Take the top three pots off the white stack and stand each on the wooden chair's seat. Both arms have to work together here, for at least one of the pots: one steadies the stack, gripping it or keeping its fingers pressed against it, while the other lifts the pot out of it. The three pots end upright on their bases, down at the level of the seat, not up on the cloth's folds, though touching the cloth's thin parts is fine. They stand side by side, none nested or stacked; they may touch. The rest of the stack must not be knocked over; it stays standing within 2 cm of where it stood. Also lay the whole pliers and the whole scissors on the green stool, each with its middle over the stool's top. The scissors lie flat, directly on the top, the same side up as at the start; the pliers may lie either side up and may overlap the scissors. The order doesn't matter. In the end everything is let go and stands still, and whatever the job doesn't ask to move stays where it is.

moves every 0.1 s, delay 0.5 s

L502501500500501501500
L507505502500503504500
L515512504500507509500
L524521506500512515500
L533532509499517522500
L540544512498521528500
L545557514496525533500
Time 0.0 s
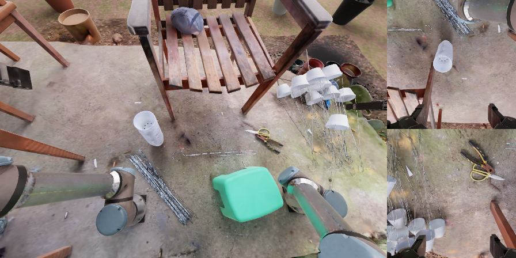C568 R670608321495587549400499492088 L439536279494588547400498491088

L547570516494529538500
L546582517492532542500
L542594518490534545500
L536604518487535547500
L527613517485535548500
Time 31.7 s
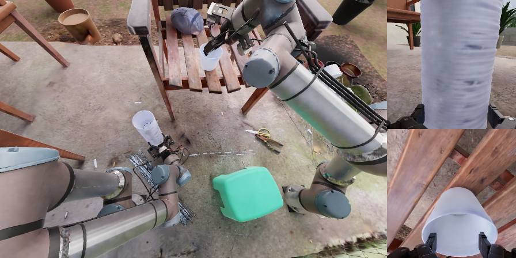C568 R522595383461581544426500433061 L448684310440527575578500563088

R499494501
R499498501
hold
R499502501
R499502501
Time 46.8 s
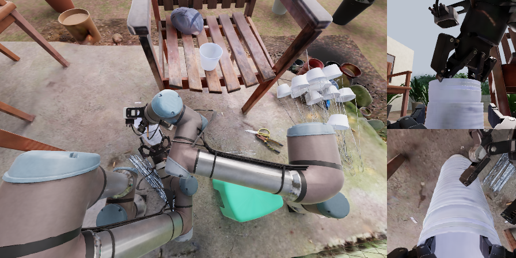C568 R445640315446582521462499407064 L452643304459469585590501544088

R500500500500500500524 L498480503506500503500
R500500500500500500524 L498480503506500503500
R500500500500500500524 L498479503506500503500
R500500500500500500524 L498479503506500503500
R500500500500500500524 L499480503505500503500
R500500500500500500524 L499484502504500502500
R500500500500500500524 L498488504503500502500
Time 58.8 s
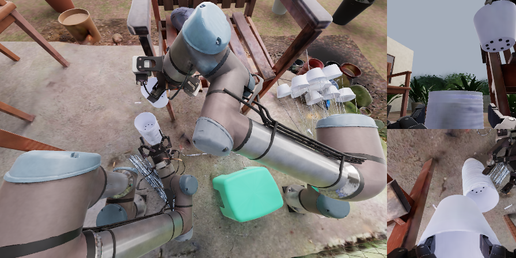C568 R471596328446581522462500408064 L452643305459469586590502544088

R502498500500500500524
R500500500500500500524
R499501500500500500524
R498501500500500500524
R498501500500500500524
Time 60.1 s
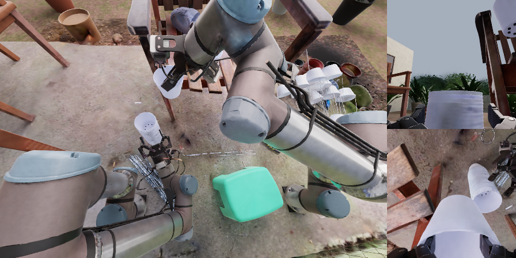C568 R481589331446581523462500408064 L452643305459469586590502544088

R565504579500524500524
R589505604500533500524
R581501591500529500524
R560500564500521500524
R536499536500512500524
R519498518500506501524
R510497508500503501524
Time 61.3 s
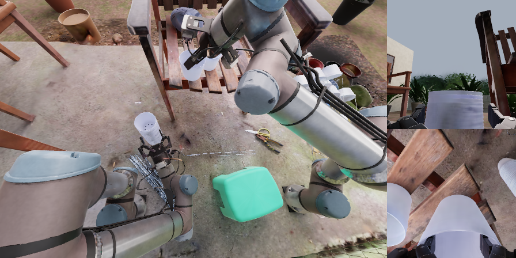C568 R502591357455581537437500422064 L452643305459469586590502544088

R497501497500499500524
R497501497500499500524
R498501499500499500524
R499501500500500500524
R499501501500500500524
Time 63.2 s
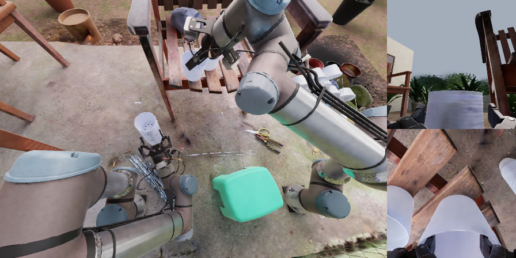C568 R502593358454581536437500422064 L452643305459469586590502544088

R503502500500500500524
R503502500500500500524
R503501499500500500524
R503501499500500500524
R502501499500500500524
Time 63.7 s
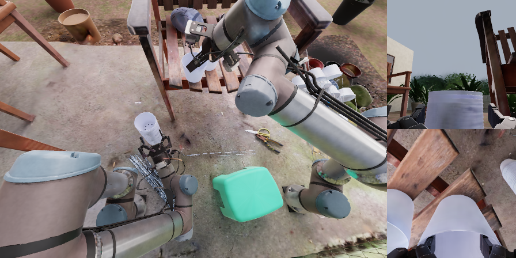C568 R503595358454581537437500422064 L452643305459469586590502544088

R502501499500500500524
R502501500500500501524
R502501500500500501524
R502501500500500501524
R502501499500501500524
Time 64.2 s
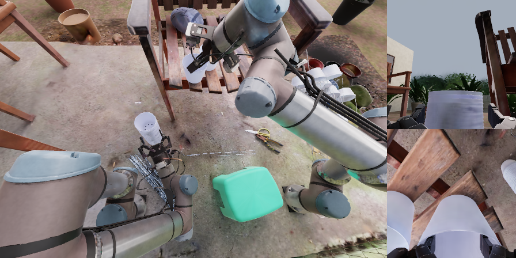C568 R504596358455581537437500422064 L452643305459469586590502544088

R502500499500501500524
R502500499500501500524
R501499499500500500524
R501498499500500500524
R501498499500500500524
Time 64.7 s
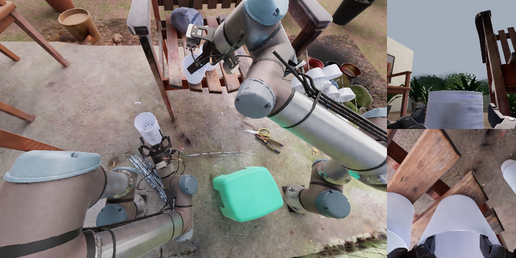C568 R504597358454581537437500422064 L452643305459469586590502544088

R501498499500500500524
R501499500500500500524
R500499500500500500524
R500500500500500500496
hold
R500500500
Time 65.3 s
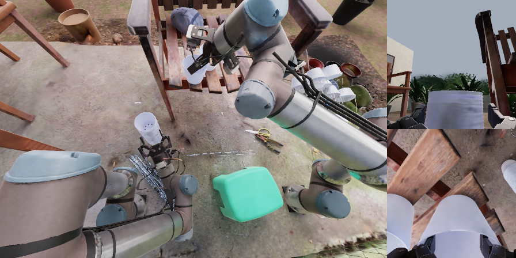C568 R504598358455581537437500422064 L452643305459469586590502544088

R500499500
R500493500
R500487500
R500482501
R499480501
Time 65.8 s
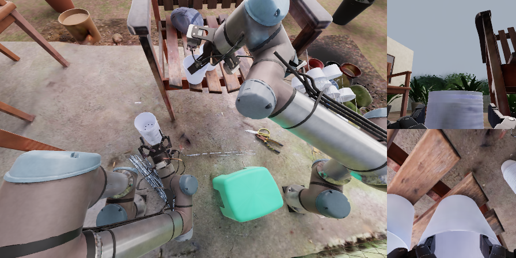C568 R504597357455581537437500422064 L452643305459469586590502544088

R499485501
R499484501
R499483501
R499481501
R499483501
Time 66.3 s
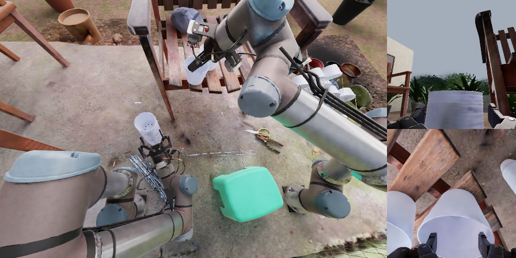C568 R504593357454581537437500422060 L452643305459469586590502544088

R499488500
R499494500
R499498500
hold
hold
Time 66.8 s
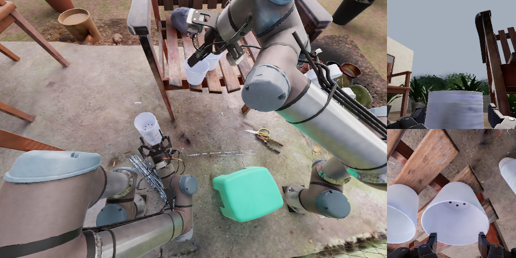C568 R504587357454581537437500422060 L452643305459469586590502544088

R499502501
R499502501
R500502501
hold
hold
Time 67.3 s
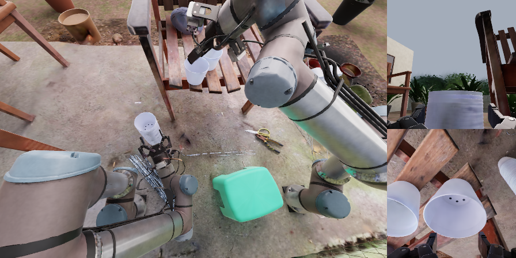C568 R504585357454581537437500422060 L452643305459469586590502544088

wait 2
R482500479500493500500
R451499438500481500500
R435499416500474500500
R443498425500477500500
R459498445500483500500
R477498468500490500500
R488499483500495500500
R494499492
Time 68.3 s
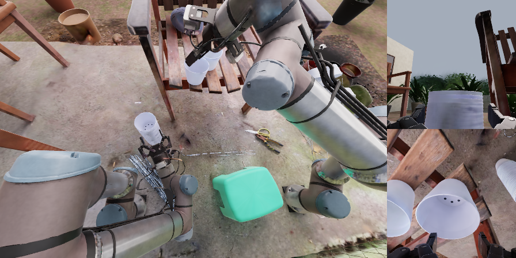C568 R500586353453581534441500419060 L452643305459469586590502544088

R497499496
R499499498
hold
hold
hold
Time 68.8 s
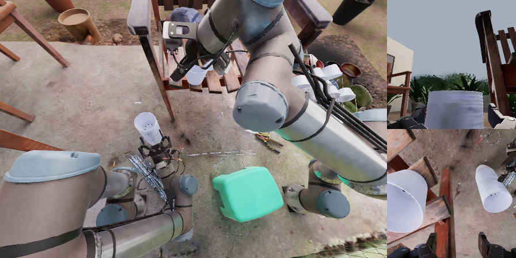C568 R489586337448581526456500410060 L452643305459469586590502544088

R470526492500499500500
R407586468500497500500
R408585468500497500500
R422574472
R394612448500496500500
R418590457500497500500
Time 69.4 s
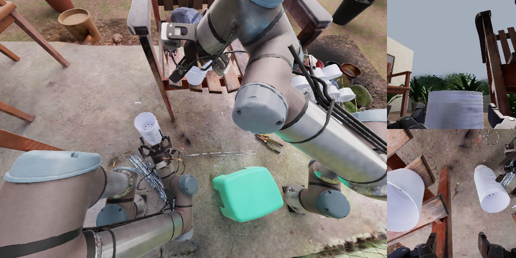C568 R488586336448581525457500410060 L452643305459469586590502544088

R437571465
R442572462500497500500
R463547475
R476532483
R489515492
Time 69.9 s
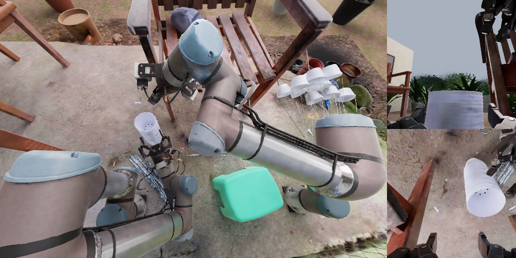C568 R459613325447581523460500408060 L452643305459469586590502544088

R499503499
R504496503
R506493505
R507492506
R506491505
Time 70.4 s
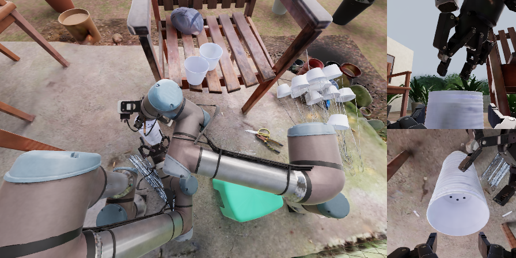C568 R444631315446581522462500407060 L452643305459469586590502544088

R505491504
R503494502
R501497500
hold
R498500499
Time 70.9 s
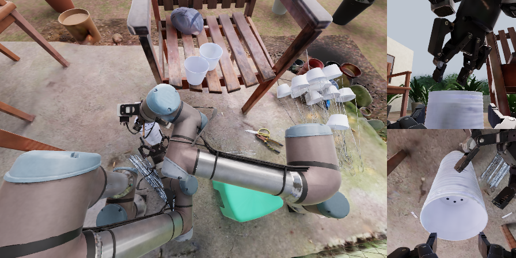C568 R444633314446581522462500407060 L452643305459469586590502544088

R498502499
R498502499
R498503499
R498503499
R499503499
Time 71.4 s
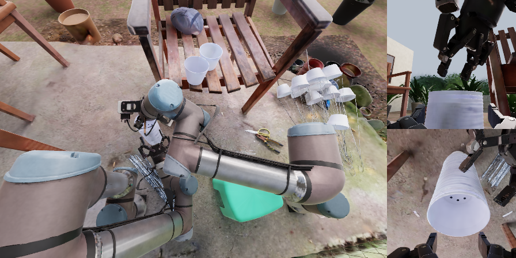C568 R445630315446581522462500407060 L452643305459469586590502544088

R500503500
hold
hold
hold
hold
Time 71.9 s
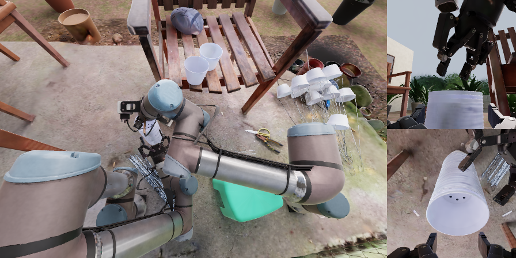C568 R445630315446581522462500407060 L452643305459469586590502544088

hold
hold
R500498500
R500498500
R500498500
R501504500500500501489
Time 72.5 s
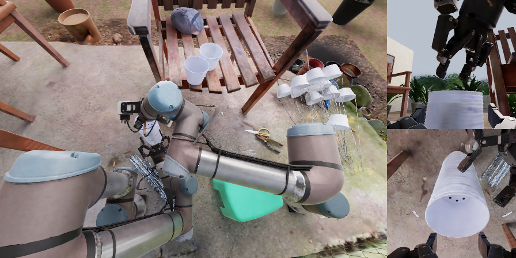C568 R445631315446581522462500407060 L452643305459469586590502544088

R501510500500500501489
R502513499500500501489
R502517499
R502519499
R501518499
R501518499
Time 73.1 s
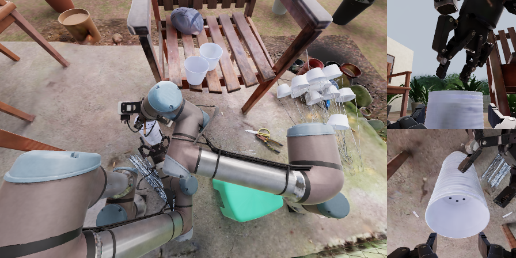C568 R445631315446581522462500407060 L452643305459469586590502544088

R501517499
R500516499
R500515499
R500514499
R500513499
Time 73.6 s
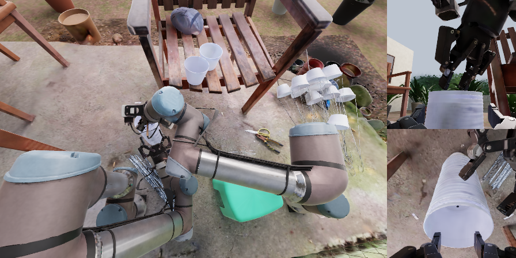C568 R445636315446581522462500407049 L452643305459469586590502544088

R500511499
R500510499
R500510499
R499509499
R499506499
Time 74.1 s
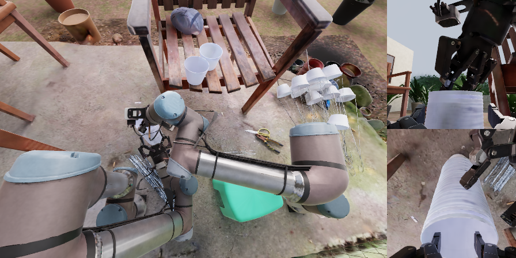C568 R446641315445581522462500407049 L452643305459469586590502544088

R499504499
R499503499500500499538
R500502499500500499538
R500501499500500499538
R499500499500500500538
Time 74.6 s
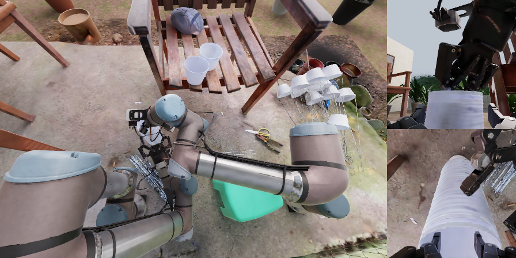C568 R446643315445581522462500407049 L452643305459469586590502544088

R499498500500500500525
R499496500500500500521
R499491500500500500522
R500488500500500500521
R500490500500500500521
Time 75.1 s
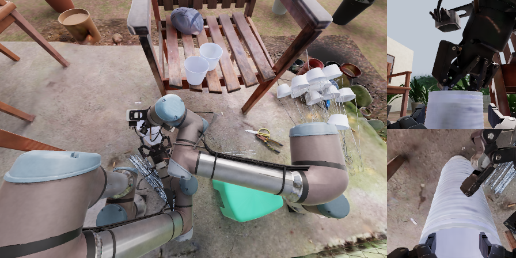C568 R446643315446581522462500407064 L452643305459469586590502544088

R500492500500500500522
R500495500500500500521
R500497500500500500522
R500498500500500500521
R500498500500500500521
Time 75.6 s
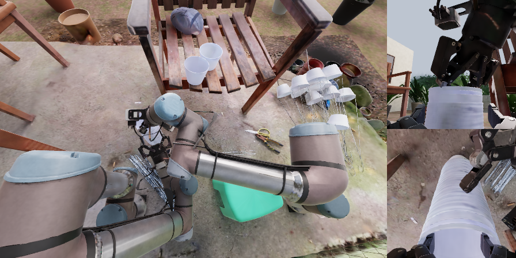C568 R446642315446581522462500407066 L452643305459469586590502544088

R500499500500500500521
R500499500500500500521
R500500500500500500522
R500500500500500500522
R500500500500500500521 L500494500501500501500
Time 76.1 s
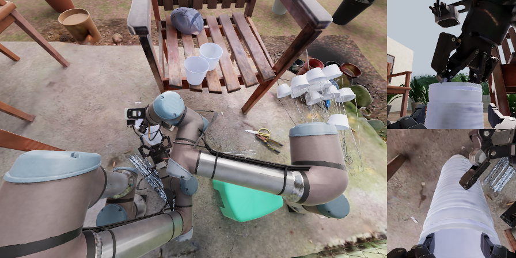C568 R446640315446581522462500407066 L452643305459469586590502544088

R500500500500500500521 L500488501503500501500
R500500500500500500521 L499482502505500502500
R500500500500500500521 L499482502505500502500
R500500500500500500521 L499480502506500503500
R500500500500500500521 L499480503506500503500
R500500500500500500522 L499479503506500503500
R500500500500500500522 L499480503506500503500
R500500500500500500521 L500481503506500503500
R500500500500500500522 L500486502504500502500
R500500500500500500521 L499489504503500502500
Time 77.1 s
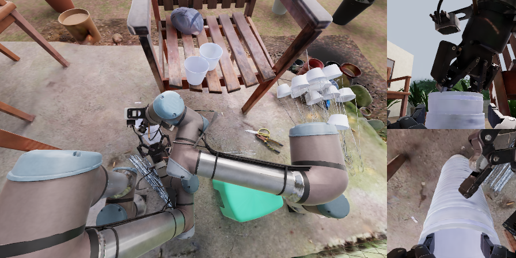C568 R446640315446581522462500407066 L452638305460464584590501544088

R500500500500500500521 L498492506
R500500500500500500521 L496494508502500501500
R500500500500500500521 L497496507
R500500500500500500521 L497498508
R500500500500500500521 L497499508
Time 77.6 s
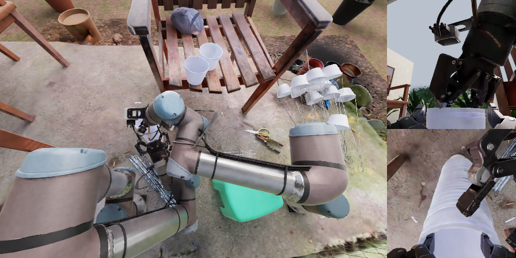C568 R446640315446581522462500407066 L452633306461458582590501544088

R500500500500500500521 L497499508
R500500500500500500521 L498500507
R500500500500500500521 L498500506
R500500500500500500521 L498500506
R500500500500500500521 L498500505
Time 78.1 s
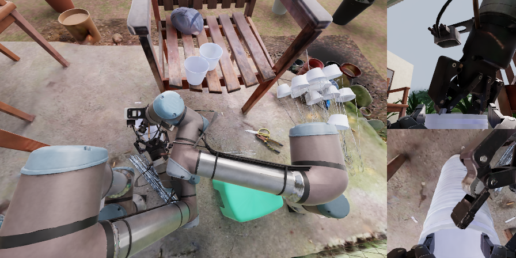C568 R446640315446581522462500407066 L451632308461457581590501544088

R500500500500500500521 L499500503500500500491
R500500500500500500521 L499500502500500500491
R500500500500500500521 L500500501500500500491
R500500500500500500521
R500500500500500500521 L500500501500500500493
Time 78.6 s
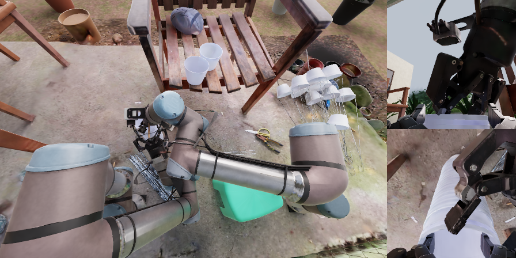C568 R446640315446581522462500407066 L450631310461456581590501544088

R500501500500500500521 L500500501500500500494
R500500499500500500521 L500500501500500500494
R500499499500500500521
R500498499500500500521
R500496499500500500521
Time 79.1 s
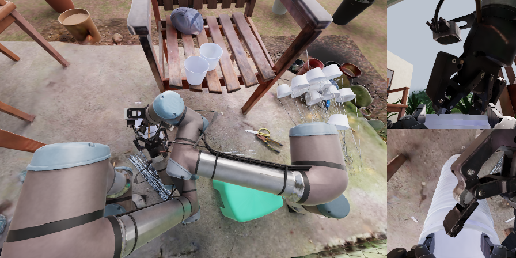C568 R446640315446581522462500408066 L450631310461456581590501544086

R500496499500500500521
R500495499500500500521
R499494499500500500521
R499494498500500500521
R499494498500500500521
R499495498500500500521
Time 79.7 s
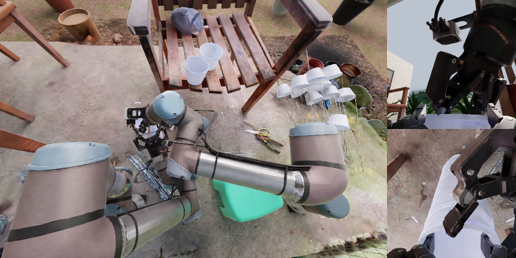C568 R446640315446581522462500408066 L450631310461456581590501544085

R499495498500500501521
R499495498500499501521
R499494498500499501521
R499494498500499501521
R499494498500499500521
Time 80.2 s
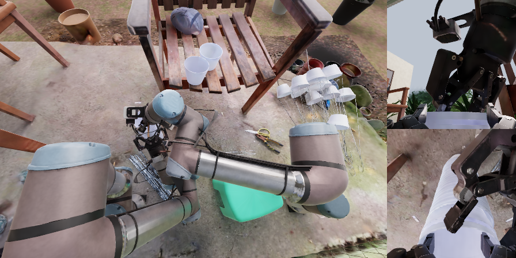C568 R446639315446581523462500408067 L450631310461456581590501544084

R499494498500500500521
R500495498500500500521
R500497498500500500521
R500498498500500500521
R499499498500500500521
R499498498500499500521
R499498498500499500521
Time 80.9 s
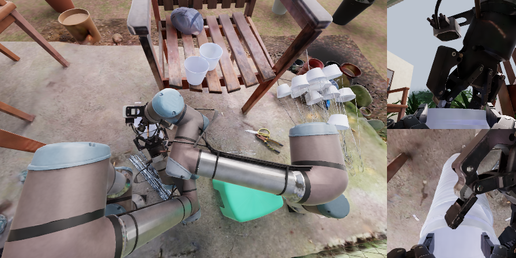C568 R446637315446581523462500408067 L450631310461456581590501544083

R499499498500499500520
R499499498500499500521
R500500498499500500521
R500500498499500500521
R500500498499500500521
R500500498499500500520
R499500498500500500521 L500502500
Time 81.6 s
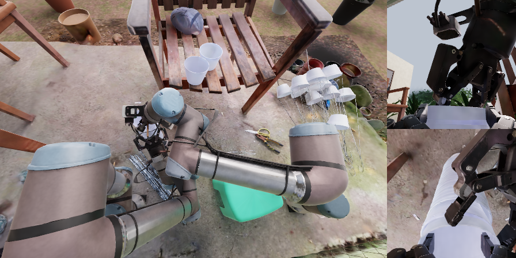C568 R446637315446581523462501408067 L450631310461456581590501544082

R499500498500499500521 L500504499
R499500498500499500521 L500504499500500500506
R499500498500499500521 L501504498500500500506
R499500498500499500521 L502502496500500501506
R499500498500500500520 L502501494500500501507
R500500499500500500520 L503500492
R500500500500500500520 L504500490
R500500500500500500520 L505502487
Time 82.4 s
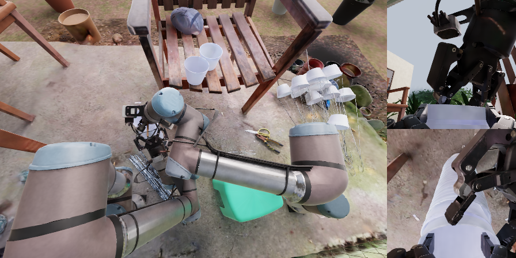C568 R446637315446581523462500408067 L450632310461456581590501544082

R500500500500500500520 L507504484499500499500
R500500500500500500520 L508505483
R500500500500500500520 L506504486
R500500500500500500520 L504508490498500499500
R500500500500500500520 L502510494497500499500
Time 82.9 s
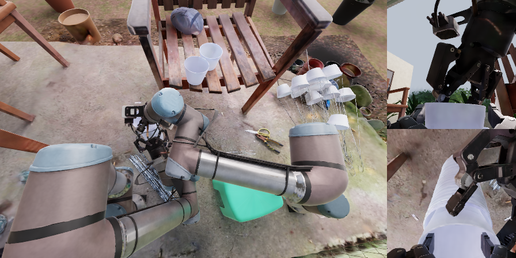C568 R445637315446581522462500407067 L451632308461456581590502544088

R500500500500500500520 L501513497496500498500
R500500500500500500520 L500514498496500498500
R500500500500500500520 L500514499496500498500
R500500500500500500520 L500513500496500498500
R500500500500500500520 L500512500496500498500
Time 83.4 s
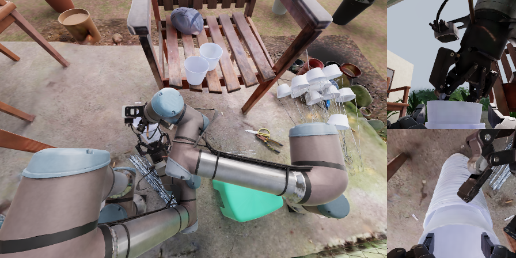C568 R445637315446581522462500407067 L452634305461457582590501544088

R500500500500500500520 L500511500497500498500
R500500500500500500520 L500510500497500499500
R500500500500500500520 L500509500497500499500
R500500500500500500520 L500508500
R500500500500500500520 L500507500
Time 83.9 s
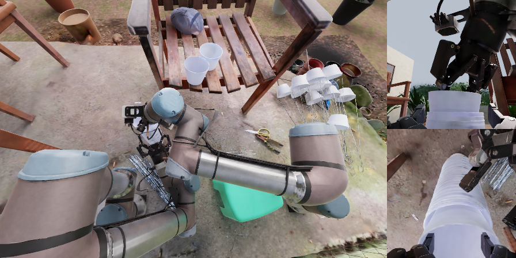C568 R445637315446581522462500407067 L452638304460461583590501544088

R500500500500500500520 L500506500498500499500
R500500500500500500520 L500506500
R500500500500500500520 L500505500
R500500500500500500520 L499505500498501499500
R500500500500500500520 L499505500
